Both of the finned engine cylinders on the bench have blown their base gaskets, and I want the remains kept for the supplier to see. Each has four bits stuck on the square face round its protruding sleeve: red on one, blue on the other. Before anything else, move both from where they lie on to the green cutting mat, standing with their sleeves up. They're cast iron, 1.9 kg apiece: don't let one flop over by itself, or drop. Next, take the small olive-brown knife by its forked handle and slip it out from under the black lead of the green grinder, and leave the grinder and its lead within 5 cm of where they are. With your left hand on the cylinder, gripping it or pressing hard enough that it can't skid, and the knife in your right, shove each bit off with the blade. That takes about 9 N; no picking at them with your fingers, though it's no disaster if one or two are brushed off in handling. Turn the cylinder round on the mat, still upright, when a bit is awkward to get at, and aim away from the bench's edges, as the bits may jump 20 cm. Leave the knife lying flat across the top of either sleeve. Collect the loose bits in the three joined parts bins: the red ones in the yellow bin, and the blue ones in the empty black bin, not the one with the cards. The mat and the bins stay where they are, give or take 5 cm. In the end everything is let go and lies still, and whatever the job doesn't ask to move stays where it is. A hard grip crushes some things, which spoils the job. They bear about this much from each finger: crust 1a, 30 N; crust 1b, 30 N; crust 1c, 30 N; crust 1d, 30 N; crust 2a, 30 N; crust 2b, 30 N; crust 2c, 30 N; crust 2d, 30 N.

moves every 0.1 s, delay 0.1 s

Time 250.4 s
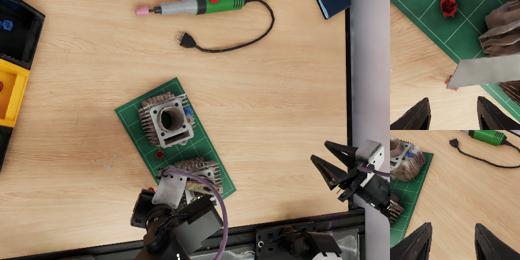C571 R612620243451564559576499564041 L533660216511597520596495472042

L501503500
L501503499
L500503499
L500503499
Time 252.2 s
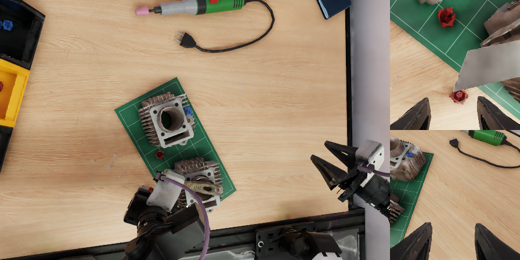C571 R612620243451564559576499564041 L532664219520591535591495459042

L512487531523515485500
L514486531524516485500
L515484530524516484500
L517484529524517483500
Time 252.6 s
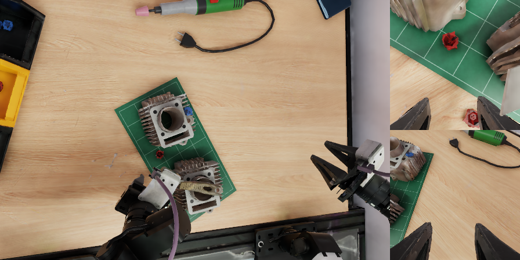C571 R612620243451564559576499564041 L530666225533582547585496447042

L518483526522516484500
L519481523520514485500
L520482520517513487500
L517485517515511488500
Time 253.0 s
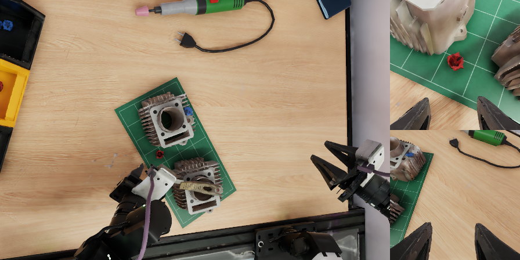C571 R612620243451564559576499564041 L532666230545571555579498438042

L514488515514510489500
L512489514514510489500
L512488514513509489500
L512484513511508490500
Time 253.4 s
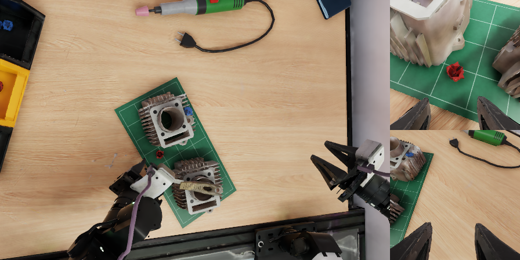C571 R612620243451564559576499564041 L532669232551565556575499433042

L513481511510506491500
L512480508508505493500
L509484506506504494500
L507489504504504496500
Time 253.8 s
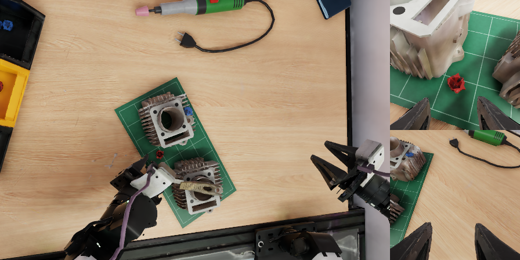C571 R612620243451564559576499564041 L534667234555560558573500432042

L506489504504503496500
L505491503503502497500
L503494503502501498500
L502496502
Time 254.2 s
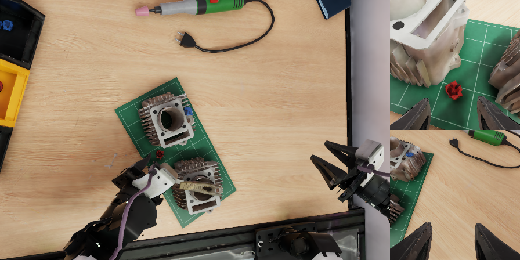C571 R612620243451564559576499564041 L535665235558557558571500430042

L501497501
L500498501
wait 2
L500498501
hold
L503504503
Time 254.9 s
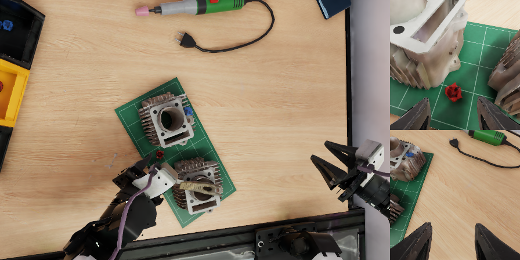C571 R612620243451564559576499564041 L535664235559556558571500429042

L504509505
L505513506
L506512507
L508506509502500497500
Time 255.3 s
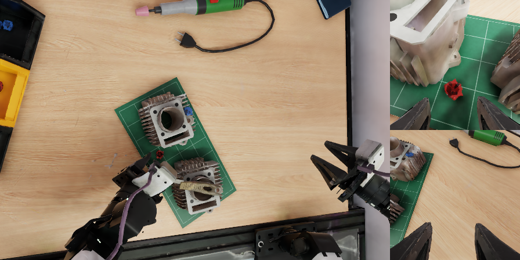C571 R612620243451564559576499564041 L535669235557559557571500429042

L509500509503500497500
L509499510503500497495
L510499510503500497495
L511501510502500497494
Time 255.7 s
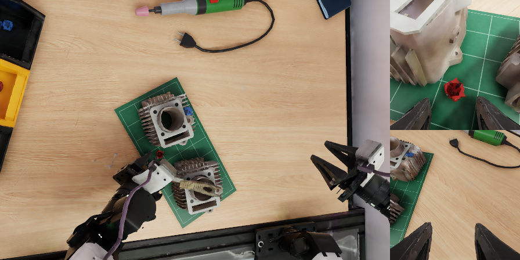C571 R612620243451564559576499564041 L536670236558557558571500430038

L509502508
L507499506
L505499504501500499494
L504499503500500499495
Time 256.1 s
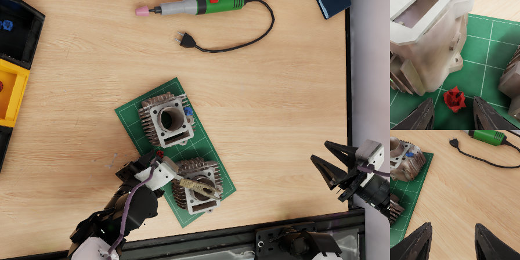C571 R612620243451564559576499564041 L537671237559556559571500430033

L504499503500500499494
L504500503500500499494
L503500503500500500495
L502501501500500500494
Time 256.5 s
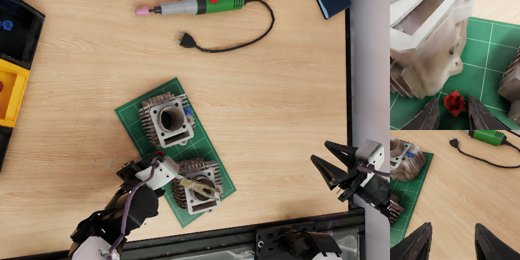C571 R612620243451564559576499564041 L538671238559555559571500430025

L501500500500500500494
L500501500500500500494
L500501500500500500494
L500501499500500500494
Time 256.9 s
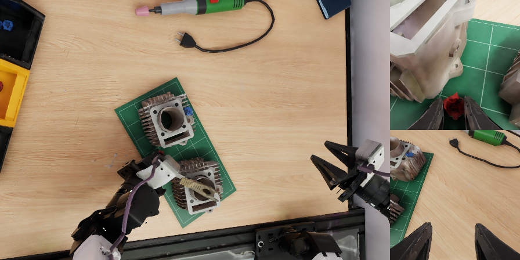C571 R612620243451564559576499564041 L538670238559555559571500429019

L500501499500500500495
L500501499500500500495
L500501499500500500507
hold
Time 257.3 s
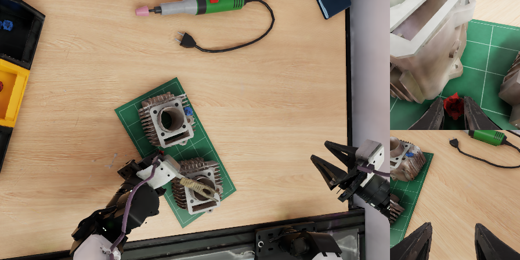C571 R612620243451564559576499564041 L538670239559555559571500429018

hold
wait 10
L495493496
L492485493
L489478490
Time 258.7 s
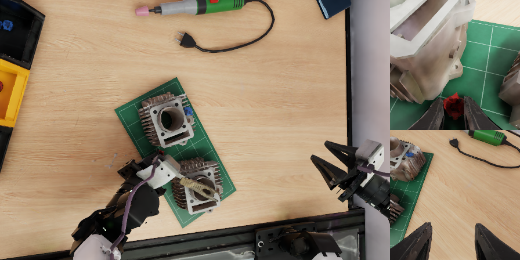C571 R612620243451564559576499564041 L538669238559555559571500429018

L487474488
L489488489497500503500
L489504489495500505500
L491516491494500506500
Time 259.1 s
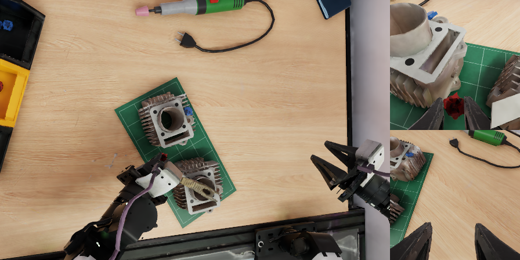C571 R612620243451564559576499564041 L537659237561550561571500429018

L492515493494500505500
L494511494496500504500
L495509495497500503500
L496507496498500502500
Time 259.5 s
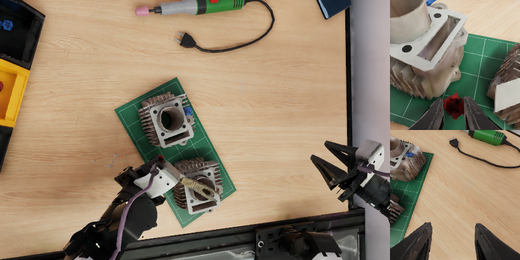C571 R612620243451564559576499564041 L536662236559554560571500430018

L497503497
L499501499
hold
L501498501
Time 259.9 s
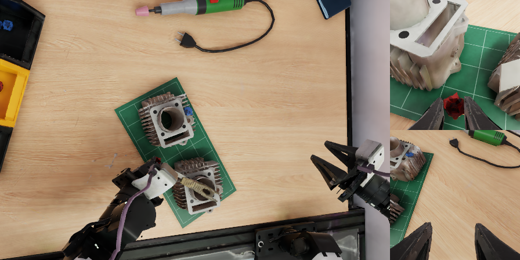C571 R612620243451564559576499564041 L535663235559556559571500430018

L501497501
L501498501
L501498501
L501498501
L501498501
L501498501
L501498501
L488482507498498501500
L474466514495497503500
L460452521492495505500
L457449522489496507500
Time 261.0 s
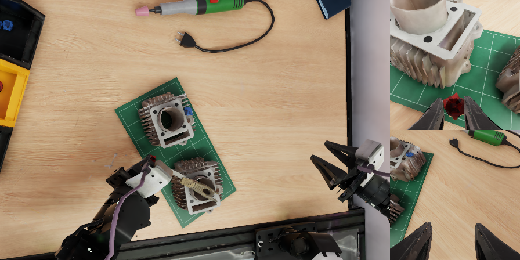C571 R612620243451564559576499564041 L528652241556553564576498435018

L457474511484499511500
L458498502479501514500
L460507497478503513500
L475506494483504509500
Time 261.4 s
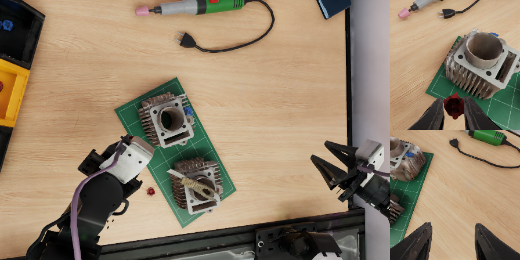C571 R612620243451564559576499564041 L514642248546563562581498442018

L476502499486504507500
L474503502487503506500
L465500510487501506500
L473498508491501505500
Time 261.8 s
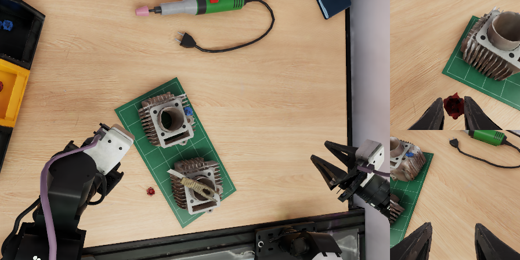C571 R612620243451564559576499564041 L503642251540573556583496445018

L476498506491503504500
L475500506490503504500
L467499512489501505500
L474499509491501504500
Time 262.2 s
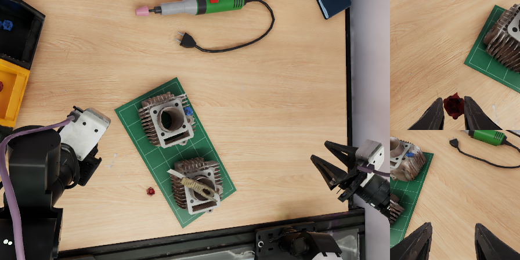C571 R612620243451564559576499564041 L495642254536578552585496448018

L476499507491502503500
L474500507490501503500
L465499513489499504500
L473498509491500503500
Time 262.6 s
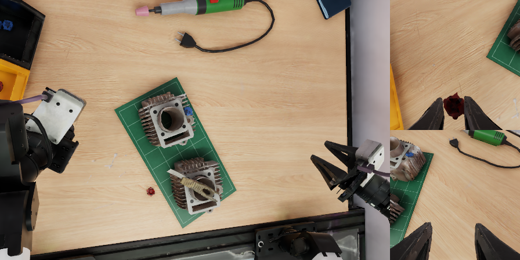C571 R612620243451564559576499564041 L483642260529583547588496452018

L474499507490501503500
L471500506489500504500
L462500512488498505500
L471501507490499504500
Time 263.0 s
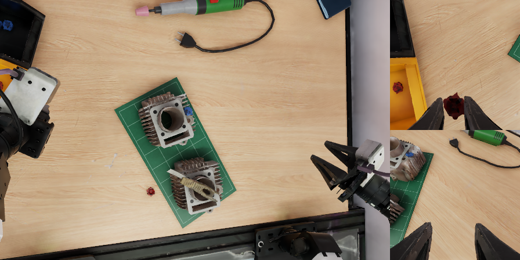C571 R612620243451564559576499564041 L473642266525587542590495456018

L471502505489499505500
L470502505488499505500
L461500510487498506500
L469502505489498504500
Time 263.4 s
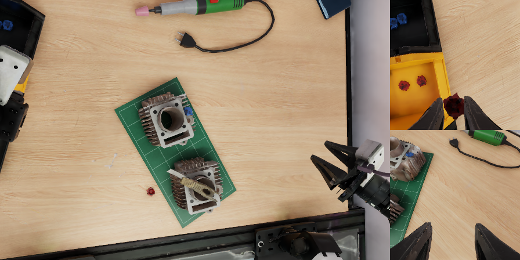C571 R612620243451564559576499564041 L463641271520591537591497460018

L469503502488498504500
L469502502487498504500
L461500509487497505500
L470502504489498504500
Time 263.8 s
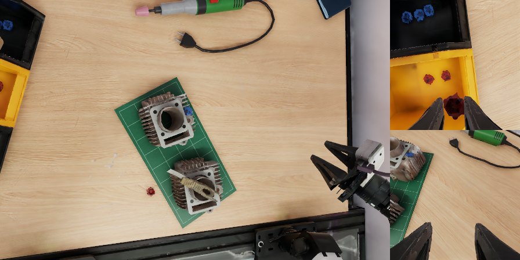C571 R612620243451564559576499564041 L453641276514594531593498464018

L471506500487498503500
L471508499486498503500
L465507506486498504500
L473523499488498503500
